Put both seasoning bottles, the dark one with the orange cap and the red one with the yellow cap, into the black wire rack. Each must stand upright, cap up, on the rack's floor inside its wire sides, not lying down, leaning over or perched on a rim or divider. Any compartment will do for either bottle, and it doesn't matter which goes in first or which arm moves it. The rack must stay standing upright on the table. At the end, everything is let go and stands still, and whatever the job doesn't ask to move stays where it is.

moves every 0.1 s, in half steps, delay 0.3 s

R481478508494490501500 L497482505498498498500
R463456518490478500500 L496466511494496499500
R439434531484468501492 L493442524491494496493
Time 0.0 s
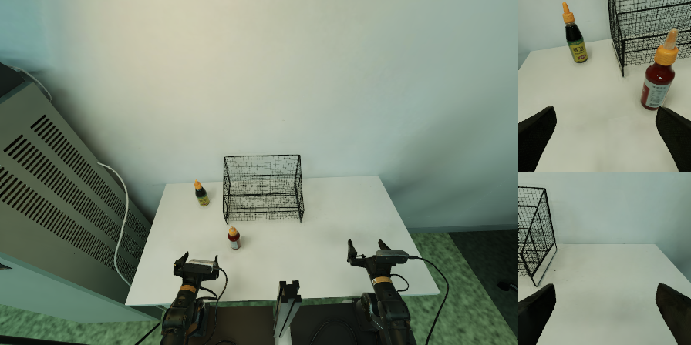C548 R590685335505523597600496496100 L442695328503542591599512492100

R425422541484462499492 L493424534491492496493
R423428543485464497491 L491424543492492493491
R425440542487466497495 L489430545493492495495
R433454539487472497500 L491442545495494495500
R429462540487474497494 L492448547495494495495
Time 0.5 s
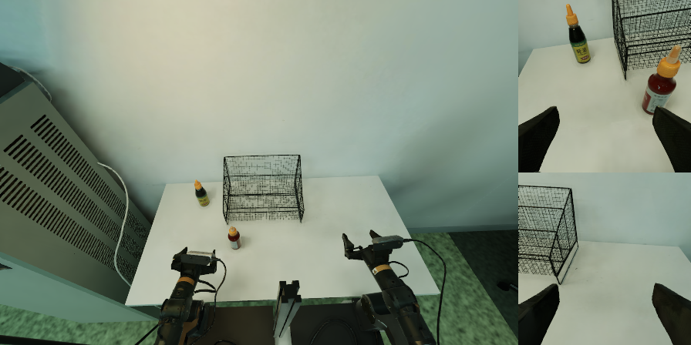C548 R579674340485533593599498517090 L441686332500548588599511494091

R426466538487474497494 L492452551495496495495
R422468539487474497500 L493452553494496493500
R420474537489474494494 L492456557494496493495
R418480536489476494495 L492462559494496493495
R415484534489476494500 L492468559492496493500
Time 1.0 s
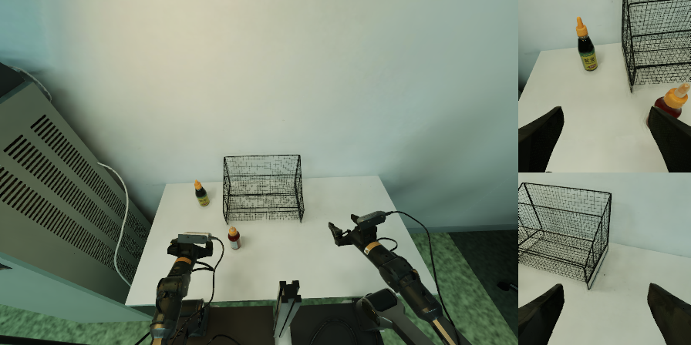C548 R565667347469541586594499534083 L439678340496553585600510498084

R441490523491484496500 L494478540495496495500
R441494521493484495494 L493482542495496497495
R430498519492482493494 L492484549495494495495
R415498522491478494500 L490482559493494495500
R438496517493484495500 L491484543497494497500
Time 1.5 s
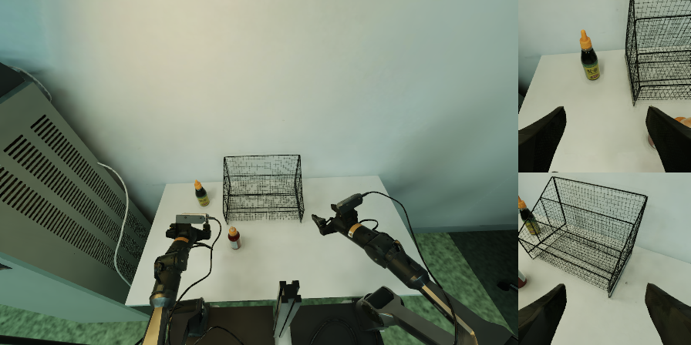C548 R551663353458549577588499548077 L437671350496557582600507500079

R438500515495486495495 L491486545497496497495
R429506511493484495495 L490490551495494497495
R413506512492480493500 L487490564495494497500
R439504511495486495500 L492490547497496497500
R438508507497486495500 L490494547497496497500
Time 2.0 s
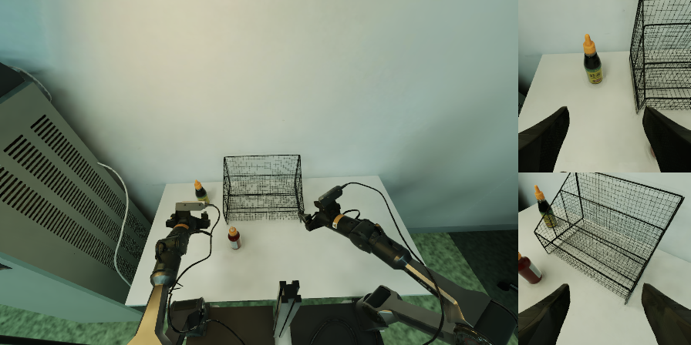C548 R537664356451555568581500559070 L435670358494561579600506503072

R429512503495484495500 L488496552497496497500
R413516502492480493500 L487496562497494495500
R437510503495486495500 L492496547499496496500
R438514499497486495500 L490498547499494496500
R431518494497486495500 L486502552499494494500
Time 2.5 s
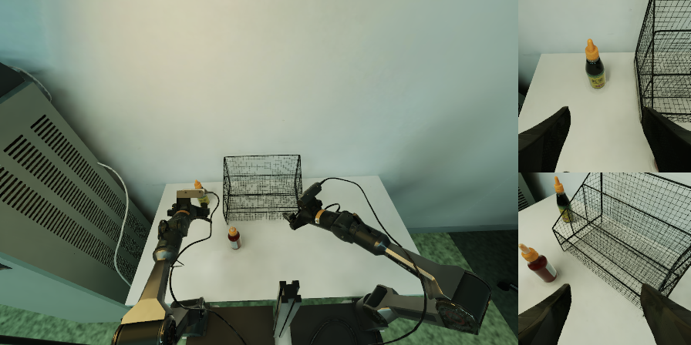C548 R523666358446560559574500567069 L433671368493565575600505504070

R416522491494482493500 L483504563497492495500
R440516494497488495500 L485502546500494498500
R439518492497488495500 L487504546499494496500
R434522487497486495500 L484508550497494497500
R419528484497484495500 L482510561497494497500
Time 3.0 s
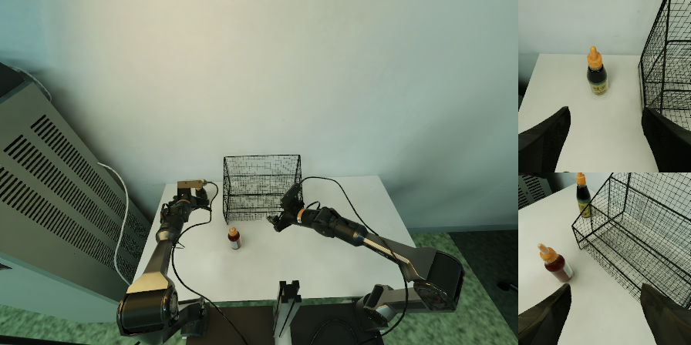C548 R509670357443564551567500575069 L431673378493569572600503507070

R443522490497488495500 L487506544
R444522485497488495500 L486510542499496496500
R439524482497488495500 L483514546497496497500
R432528478497486495500 L482516551498494498500
R443526481497488497500 L486514542
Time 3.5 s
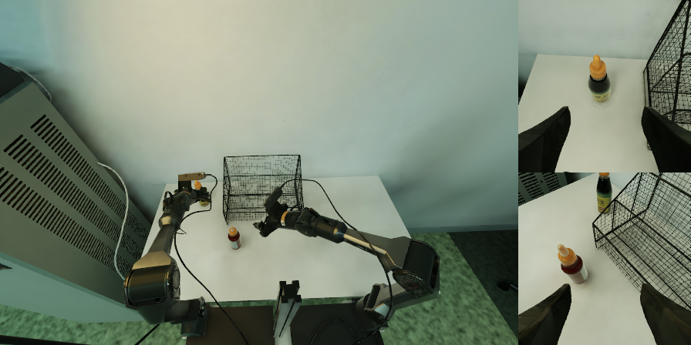C548 R496675354441568544560501580069 L429676386492571570600502509070

R454522485497490497500 L491510535499496496500
R460516486499492496500 L490506531
R464514485500492498500 L490504529
R469512488500494498500 L493504524502496498500
R476510493 L494502522
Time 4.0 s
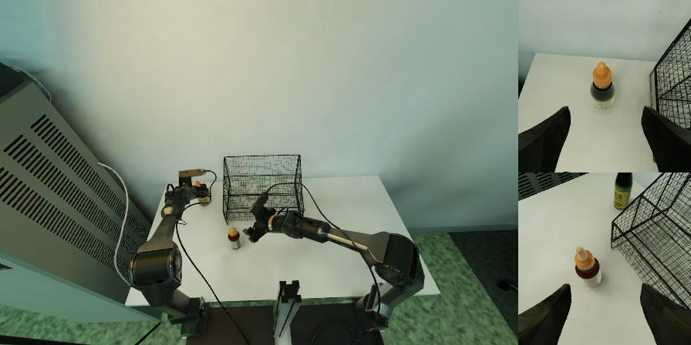C548 R486681350440571537554501584069 L426680393491573568599502512070

R476508495500496498500 L496500519
R478506494 L496498519
R480506494502496498500 L496498519502498500500
R480508494500496498500 L494498520
R485506497 L495498517
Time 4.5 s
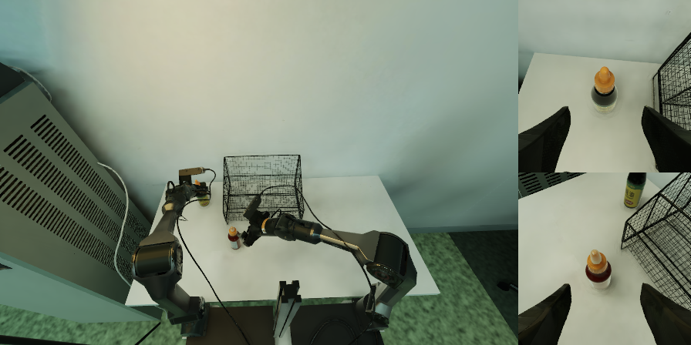C548 R481683348440572535551501586069 L425682396491574567599501513070

R489502498 L496498511
R494500499 L498496509
R494498499 L498494509
R494500501 L498494509
R494500501 L498494509
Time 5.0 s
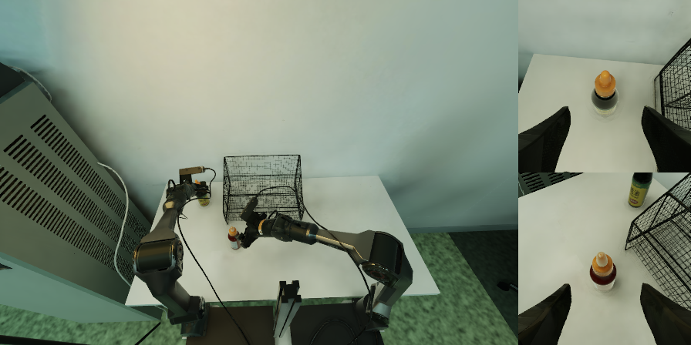C548 R479684347440573533550501587069 L424683398491574566599501513070

R496500499 L497496507
L499496504
hold
hold
hold
hold
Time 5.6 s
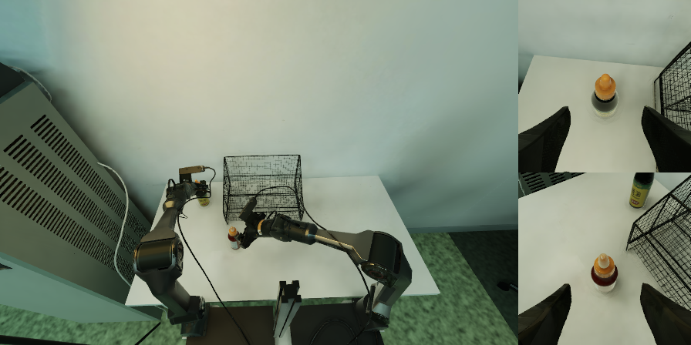C548 R478684347440573533549501587069 L424682399490574567599501513070

hold
R487516507 L497516513
R476530513 L496530528
R465542520502498500500 L494542540
R461542520 L494544540
R465532518 L497536535
R471524516 L500528529
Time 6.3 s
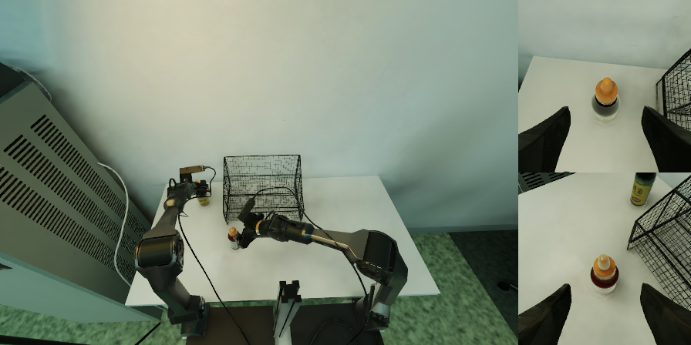C548 R476689348441574532549501587069 L423686402490574567599501514070

R476516513 L499520525
R478512513 L500516520
R484506510 L503512514
R485504507 L502510512
R485504507 L502510512
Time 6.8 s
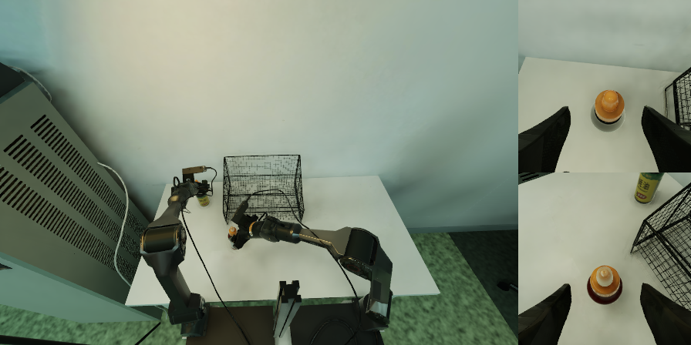C548 R471695351441574532548500588069 L422692408490574567599501514070

R485506507 L502510512
R486508509 L502510512
R487506507 L502510512
R489500506 L504506507
R493496506 L505502505
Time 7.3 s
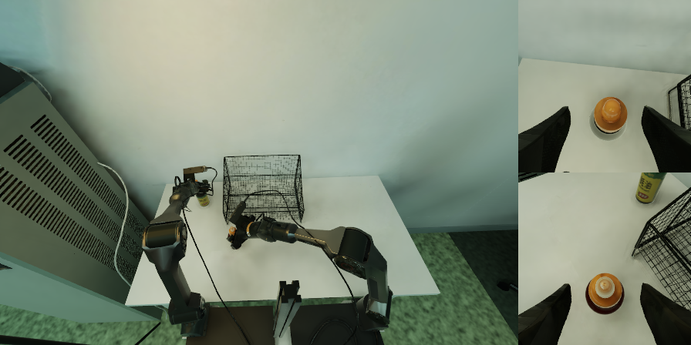C548 R468698352441574532548500588069 L422695410490574567599501514070

R495494503 L504498501
R497494503 L504498501
R497494503 L504498501
R497494503 L504498501
R497496503
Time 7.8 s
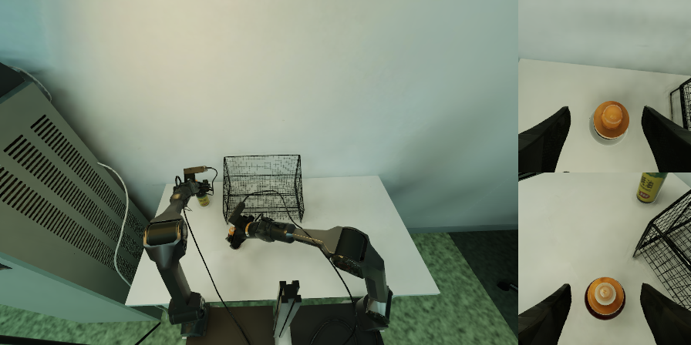C548 R468699353441574533548500588069 L422696411490574567599501514070

hold
hold
hold
hold
R500498500500500502460 L500500500500500498460
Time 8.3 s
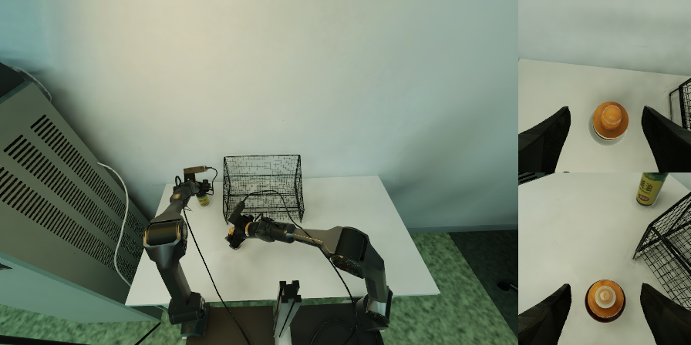C548 R467699353440573533548500588069 L422696411490574567599501514070

R500500500500500502460 L500500500500500500460
R500500500500500500461 L500500500500500500460
R504502499500500500480 L500502498500498500479
R504502499500500498486 L498502498500498500486
R504502499500500498486 L500502498500498500486
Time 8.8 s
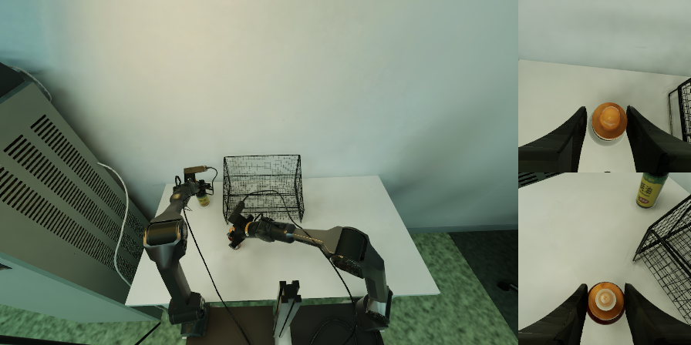C548 R466698353439572533548500588031 L422696411490573567599501514031

R504502499500500498486 L500502498500500500486
R504502499
R504502499
R504484499500504498490 L500484498500504500490
R504464499500506498490 L502466498
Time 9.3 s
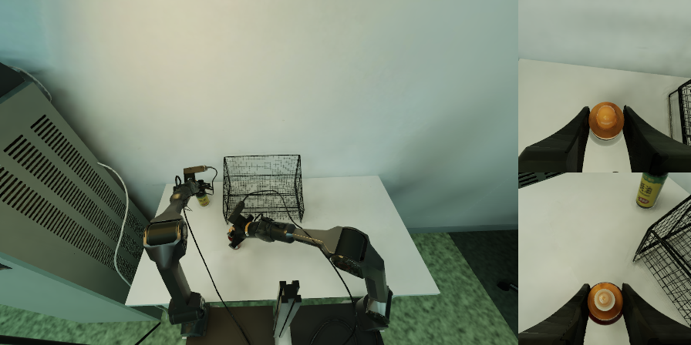C548 R466698353439572533548500588031 L422696411490573567599500515030

R517434505500514500490 L508436490500510500490
R527404511500518502490 L513408483500512498490
R548382525504524507490 L524380470504516501490
R563370536504526511490 L535360462510518500490
R579376543506526511490 L545358452513518501490
